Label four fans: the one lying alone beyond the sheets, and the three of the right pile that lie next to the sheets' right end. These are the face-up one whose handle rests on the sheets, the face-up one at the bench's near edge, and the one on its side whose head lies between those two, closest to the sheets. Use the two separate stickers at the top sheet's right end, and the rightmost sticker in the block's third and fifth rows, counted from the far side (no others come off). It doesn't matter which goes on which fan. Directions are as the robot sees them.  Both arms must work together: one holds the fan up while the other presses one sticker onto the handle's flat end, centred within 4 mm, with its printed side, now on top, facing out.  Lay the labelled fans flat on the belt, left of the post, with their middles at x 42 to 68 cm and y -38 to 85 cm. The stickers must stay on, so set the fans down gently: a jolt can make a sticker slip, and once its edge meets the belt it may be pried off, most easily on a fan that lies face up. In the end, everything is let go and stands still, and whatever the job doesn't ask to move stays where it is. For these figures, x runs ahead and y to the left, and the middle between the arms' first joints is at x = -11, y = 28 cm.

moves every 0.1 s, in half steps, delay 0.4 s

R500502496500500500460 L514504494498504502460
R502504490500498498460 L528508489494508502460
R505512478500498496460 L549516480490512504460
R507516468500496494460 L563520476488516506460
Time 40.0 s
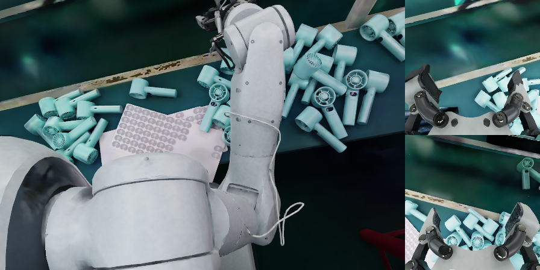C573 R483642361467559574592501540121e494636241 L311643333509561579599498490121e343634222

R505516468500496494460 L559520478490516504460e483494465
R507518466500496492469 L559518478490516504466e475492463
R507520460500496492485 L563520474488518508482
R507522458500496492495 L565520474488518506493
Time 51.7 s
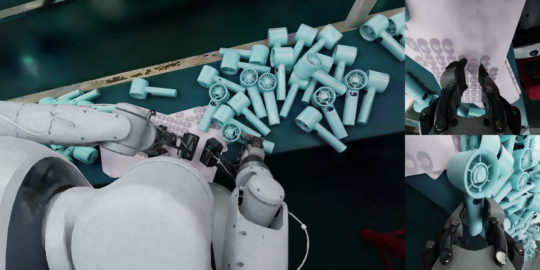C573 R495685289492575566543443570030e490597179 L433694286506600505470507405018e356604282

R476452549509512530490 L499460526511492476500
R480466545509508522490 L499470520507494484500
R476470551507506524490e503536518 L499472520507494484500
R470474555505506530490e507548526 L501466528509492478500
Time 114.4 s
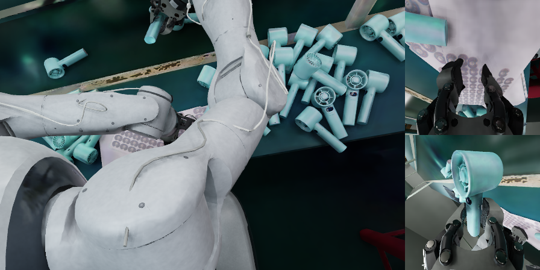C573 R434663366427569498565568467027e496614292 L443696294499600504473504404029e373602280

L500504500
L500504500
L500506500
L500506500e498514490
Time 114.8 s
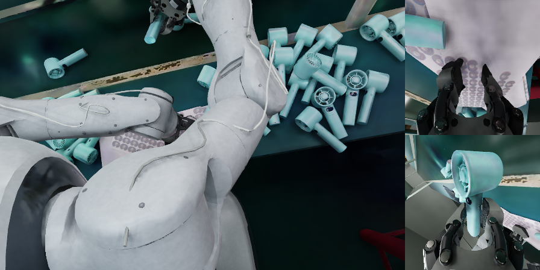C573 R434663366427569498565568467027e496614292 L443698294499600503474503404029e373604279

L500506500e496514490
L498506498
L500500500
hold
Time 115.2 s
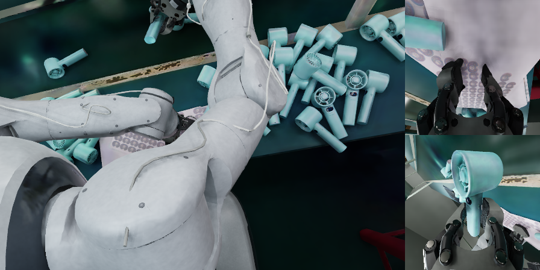C573 R434663366427569498565568467027e496614292 L443699294499600504473504404029e374604278

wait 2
L498500500500500500486
L498502500500500500486
L498502500500500500490
hold
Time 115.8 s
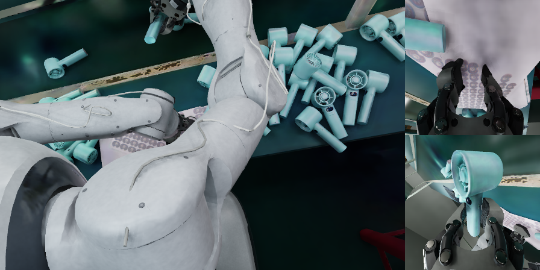C573 R434663366427569498565568467027e496614292 L443699294499600503473503404029e374606277

hold
hold
hold
hold
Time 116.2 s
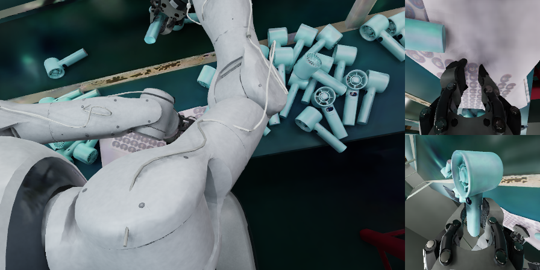C573 R434663366427569498565568467027e496614292 L444699294500600503473503404018e374606277

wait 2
L498494500
L498486500
L500466504504496498500
L504448508508492498500
L501432518514488498500
L497424528520484495500
L491420540524482495500
L488420546526482497500
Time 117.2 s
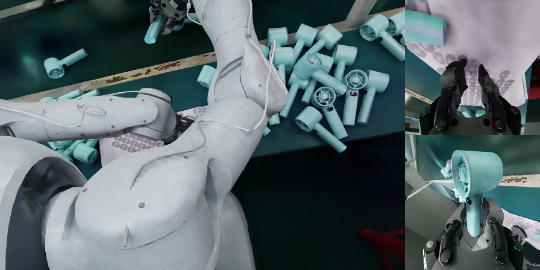C573 R434663366427569498565568467027e496614292 L442694294499600506476506403018e370604279

L486422551526484497500
L486426553526484497500e485448533
L484432557528484497500e491438534
L482434561530488499500
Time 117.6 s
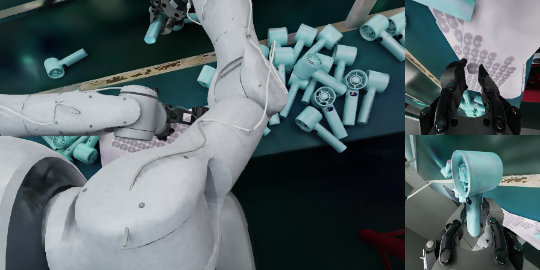C573 R434663366427569498565568467027e496614292 L440682300499598519488519403018e366601283

L482440557530490501500
L484444555530490501500
L486450551530492499500e507440520
L486454551530494499500e511432520
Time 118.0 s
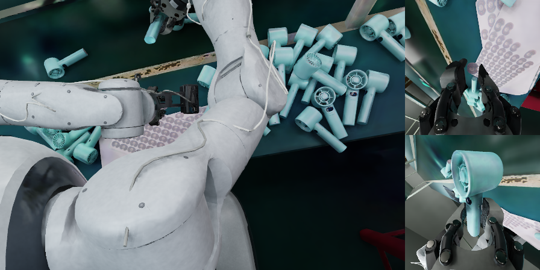C573 R434663366427569498565568467027e496614292 L436668310497593537501537407018e363593288

L488454550534498503500
L492460546534498501500
L495470540532502499500
L495476540532504499500e516460505
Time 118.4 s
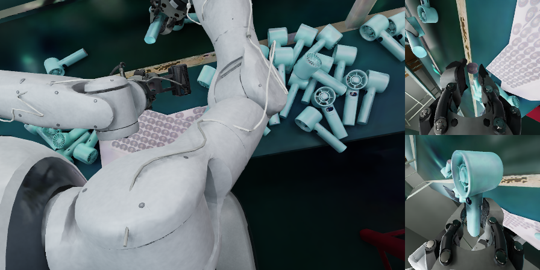C573 R434663366427569498565568467027e496614292 L432659321493583555509555417018e362585291

L497482536530508499500e520460505
L499484534530510501500
L501490520518506499500
L504496514518508497500
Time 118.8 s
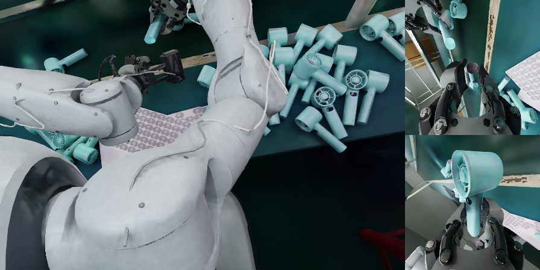C573 R434663366427569498565568467027e496614292 L430652331493568573511573432018e363578293

L505496520522510495500
L502502514518508499500
L504502512514508498500
L506502510514508498500
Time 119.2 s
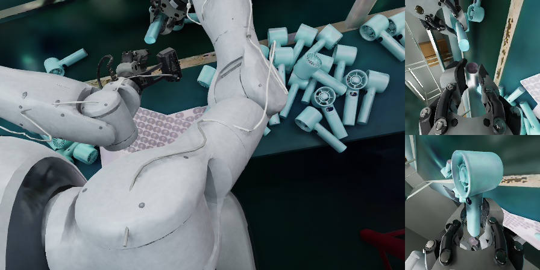C573 R434663366427569498565568467027e496614292 L429650337497555583509583446018e366574293

L502502510512508498500
L504502508510506498500e490524496
L504504508506504498500e484530497
L500506506
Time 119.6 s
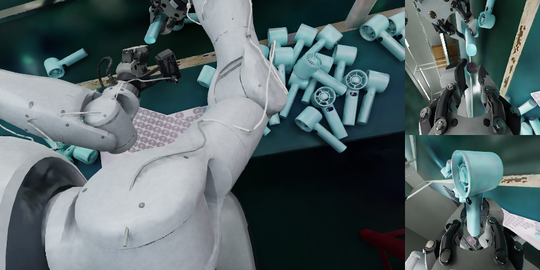C573 R434663366427569498565568467027e496614292 L429650340503544590509589456018e366575293

L504500504
L506498502
L504498500e496512498
L504498500e496510498
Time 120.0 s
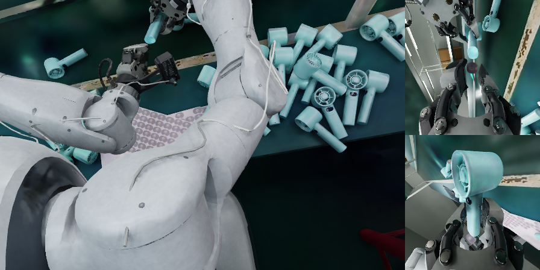C573 R434663366427569498565568467027e496614292 L429651342507539592508592461018e364578293

hold
L504498498
L506496500
L504496500
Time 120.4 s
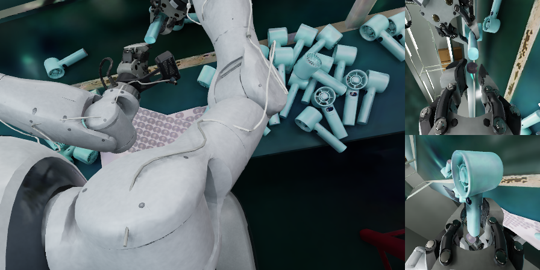C573 R434663366427569498565568467027e496614292 L429651343507538592508592461018e363579293

hold
hold
hold
hold
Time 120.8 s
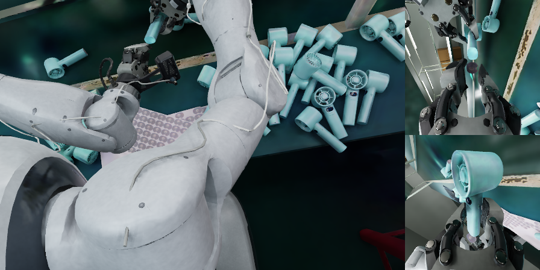C573 R434663366427569498565568467027e496614292 L430651342507539592508592461018e363580292

L502502506
L504506510502500496500
L504508508
L504510506500498496500e490528494
L504510508e488530492
L500512508498498496500
L500510510
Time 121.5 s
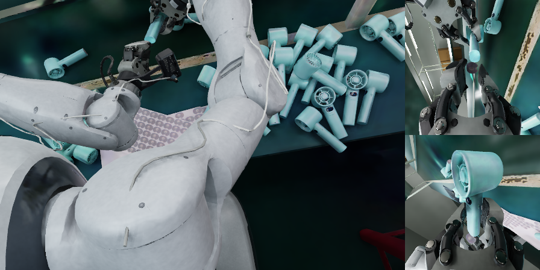C573 R434663366427569498565568467027e496614292 L430651344507537592510592462018e363580292

L500508512500498496500
L500508510
L500510510e490524492
L502510510e488526492
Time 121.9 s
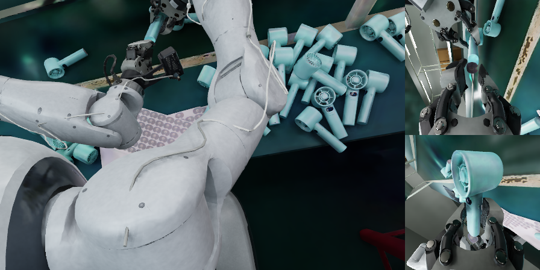C573 R434663366427569498565568467027e496614292 L432652346508537593512592462018e362584291

L496510508
L496508508
L498506508
L496508506
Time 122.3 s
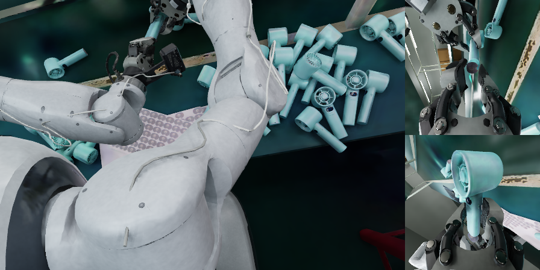C573 R434663366427569498565568467027e496614292 L433653348508536593513592463018e362587291

L498508506
L498508506
L498506506e492514494
L498506506e492516494
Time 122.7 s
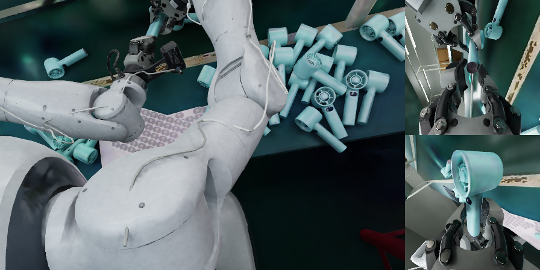C573 R434663366427569498565568467027e496614292 L432653350508537593513592463018e361589290

L500500500
R496498498 L500500500
R496498498
hold
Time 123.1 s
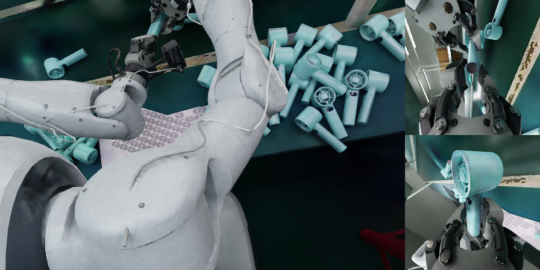C573 R434663367428569498566568467027e496614292 L433654351508537593513592462018e361590289

hold
L500500500
L500500498
L500496488
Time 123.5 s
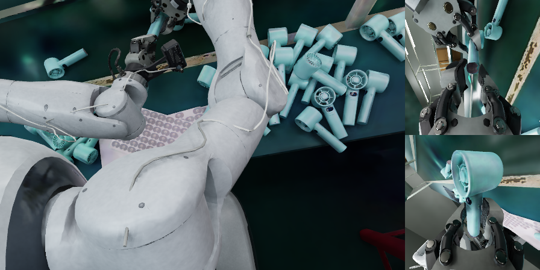C573 R434663367428569498566568467027e496614292 L433654351508537593513592462018e361590289

L499494480
L497490472
L493488466
L495488462e486504500
L497490466e486508498
L495498476
L497496480
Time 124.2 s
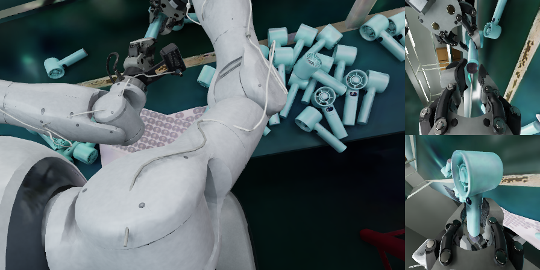C573 R434663366427569497565568467027e496614292 L433652346507537593514592462018e360590289

L495496480
L498496486
L498502498
L498504506
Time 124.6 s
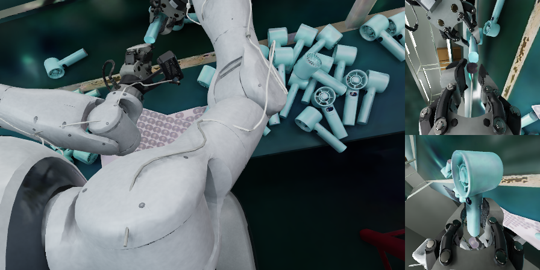C573 R434663366427569498565568467027e496614292 L432650341507537593513592462018e359590290

L498506510e492514494
L498508512e490518492
L496510508
L496508508
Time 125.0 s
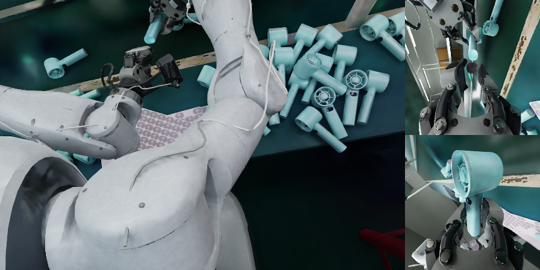C573 R434663366427569498565568467027e496614292 L432649340508537593514592462018e358590289

L498506506
L496506506
L498506502
L498504500
